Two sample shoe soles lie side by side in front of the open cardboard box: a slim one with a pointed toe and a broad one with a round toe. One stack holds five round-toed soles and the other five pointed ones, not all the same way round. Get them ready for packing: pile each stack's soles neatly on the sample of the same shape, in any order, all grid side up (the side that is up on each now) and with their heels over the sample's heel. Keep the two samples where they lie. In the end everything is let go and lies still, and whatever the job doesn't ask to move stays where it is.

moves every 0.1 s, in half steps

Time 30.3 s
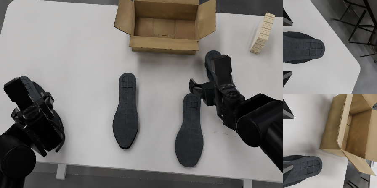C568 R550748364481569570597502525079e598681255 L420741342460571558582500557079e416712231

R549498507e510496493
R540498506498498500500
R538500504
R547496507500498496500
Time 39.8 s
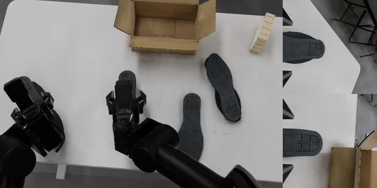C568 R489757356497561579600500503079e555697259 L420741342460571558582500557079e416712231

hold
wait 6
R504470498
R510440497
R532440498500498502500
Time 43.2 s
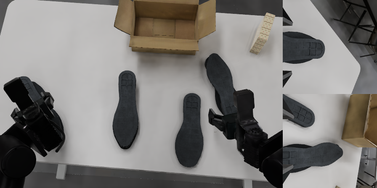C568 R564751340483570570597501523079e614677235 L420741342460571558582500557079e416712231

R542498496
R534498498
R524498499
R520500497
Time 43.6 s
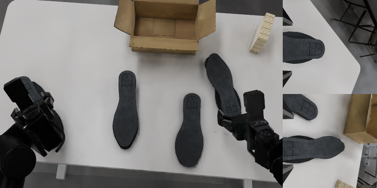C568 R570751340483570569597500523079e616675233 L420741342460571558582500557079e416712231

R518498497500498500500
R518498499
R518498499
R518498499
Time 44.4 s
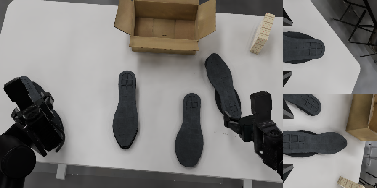C568 R574752339482571568597501524079e617674231 L420741342460571558582500557079e416712231

R502496502
R502496502
R500496502
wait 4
R497512514502500500500
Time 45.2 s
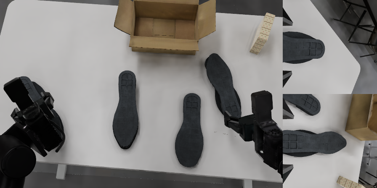C568 R574751339482571569597501524079e617673231 L420741342460571558582500557079e416712231

R494526528
R488544533502502500500
R490552533502504500500
R493552518
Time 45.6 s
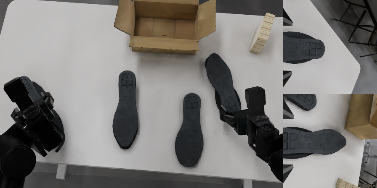C568 R573757345483569570597500523079e612679236 L420741342460571558582500557079e416712231

R496548504
R500538498
R498530496
R498518496
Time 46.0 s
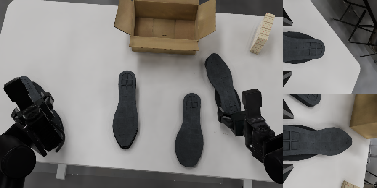C568 R573765346484569570597500522079e609682238 L420741342460571558582500557079e416712231

R498512496
R498506498500500500460
R498504498500500500460
R498504498500500500460
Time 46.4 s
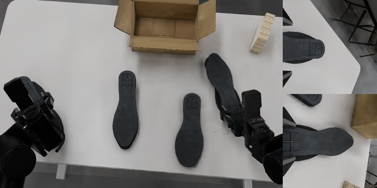C568 R573765346484569570597500522053e608683238 L420741342460571558582500557079e416712231

R498504498500500500473
R498502498500500500474
R498502498500500500474
R498484498
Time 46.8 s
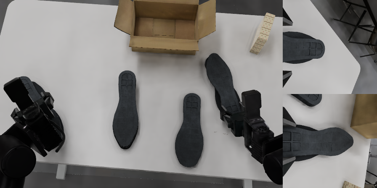C568 R573765346484569570598500522053e609682238 L420741342460571558582500557079e416712231

R498466498
R502452502
R505444510
R502462508
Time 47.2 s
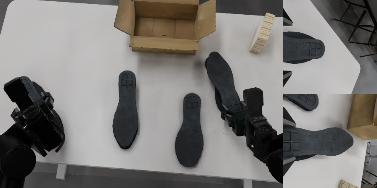C568 R572759345484570570597500522053e611679237 L420741342460571558582500557079e416712231

R502480508
R504492506
R504492506
R504492506
R504492506
R502494504
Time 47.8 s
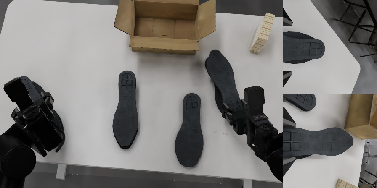C568 R572757346484569570597500522053e612679237 L420741342460571558582500557079e416712231

R502496502
hold
hold
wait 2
R487496485500496500490 L514498497500512500500
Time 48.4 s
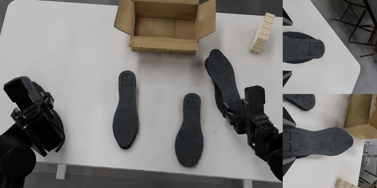C568 R572756346483569570597500523053e612678236 L420741342461571559583499556079e415711231

R474494469500494500490 L530496494500524500500
R458494462498482500490 L539496490500534502500
R446494461498472500490 L545496487500540502500
R442488467500466498490 L547496487498540502500
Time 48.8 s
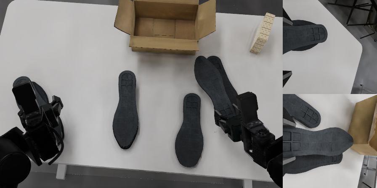C568 R565755340475569568594501534053e614677234 L427740341474570566593499537079e409709229

R440486469500464498490 L545496487498540502500
R440486471500464498490 L547496487500540500500
R442486473500464498490 L545496485500540502500
R440486473500464498490 L547496485498540502500
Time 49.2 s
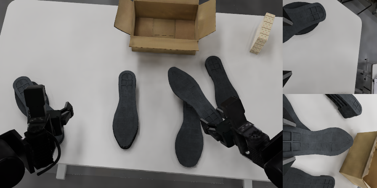C568 R551751333457569558580500560053e615674236 L439739338496570571600499506079e400703229

R442484475500464498490 L547496487500540502500
R440484473500464500490 L547494489500540502500
R438484474500464500490 L545496485500540502500
R438486474500462498490 L545494487500540502500
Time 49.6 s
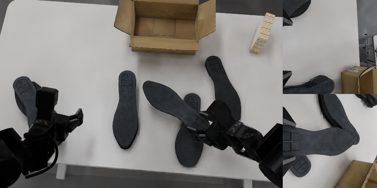C568 R539748327444570545562500578053e614673239 L449738336517570569597499477079e392697232

R438484474500462498490 L547496487500540502500
R438484474500464500490e485506521 L547494489500540500500
R438486474500464500490e483510521 L545494489500540500500
R438486474500464500490 L545494489500540502500
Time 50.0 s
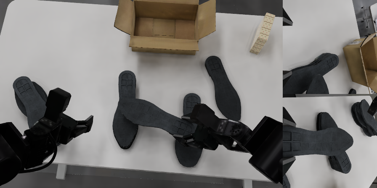C568 R527745322434570528539500592053e612673243 L459737333536570561586499450079e387691238

R438484476500464498490 L547494489500540502500
R445486479500468498490 L545494489500540502500
R453488481500472500490 L546494491500540502500
R475496489500484500490 L546494491502540500500
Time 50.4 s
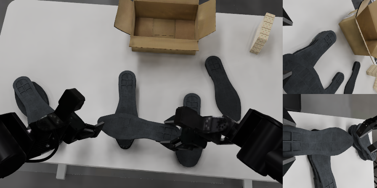C568 R517742317430570513519500598053e609673248 L469736331552571548568499427079e384686246

R492500498 L545492489502538500500
L543496487500538502500
L547494489500540500500
L546494491500540500500
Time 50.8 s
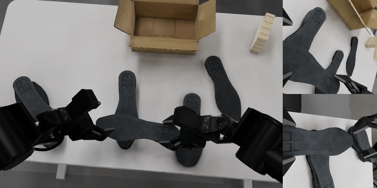C568 R517742317430570513518499598053e608673249 L479734328564570531544499410079e385683253

R500504498 L546494491500540502500
L546494491502538500500
L548492491502538500500
L545496489500540500500
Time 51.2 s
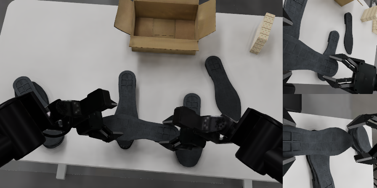C568 R517742317430571513517499598053e608673249 L488733325570570512517500401079e388682261

L548494491500538500500
L528498496500522500500
L524496497500518500500
L524498495500522500500
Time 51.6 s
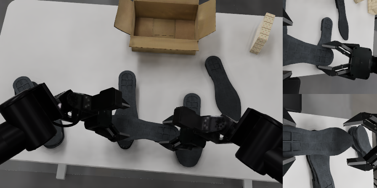C568 R517742317430571513517499598053e608673249 L494733324571570498498499400079e393683267

L528496494502522500500
L518498497500516500500
L516498497500512500500
L514500499500512500500
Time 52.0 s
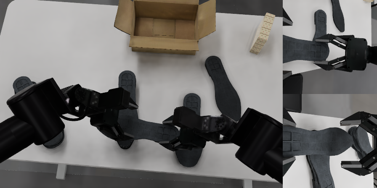C568 R517742317430571513517499598053e608673249 L498732322570570490487500401079e396683270

L514500497500512500500
L514500499500512500500
L514498497500512500500
L508500500500506500500
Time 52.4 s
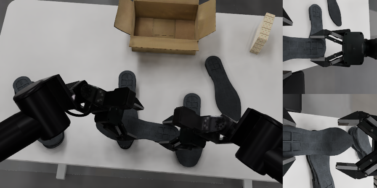C568 R517742317430571513517499598053e608673249 L501732322570570485479499402079e399683273

hold
hold
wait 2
L512512497
L524524493
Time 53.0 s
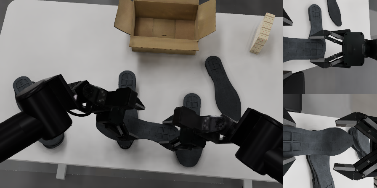C568 R517742317430571513517499598053e608673249 L503733322569570485479500402079e400684273

L529532488
L527532488
L523528491
L514516495
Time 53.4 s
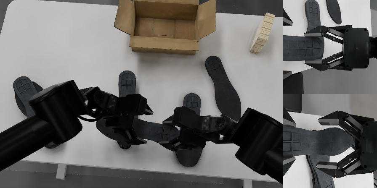C568 R517742317430571513517499598053e608673249 L508738320569570484479500402079e404687274

L510514495
L512514497
L512516495
L510512495
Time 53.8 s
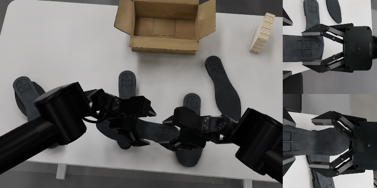C568 R517742317430571513517499598053e608673249 L510741320569570485479500402079e406688274

L508512496
L510512495
L508510498
L504506498
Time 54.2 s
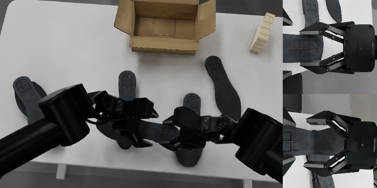C568 R517742317430571513517499598053e608673249 L512742319569570484478500402079e407689274

L500506498
L500504498502500500460
L500502498500500500460
L500500498500500500460
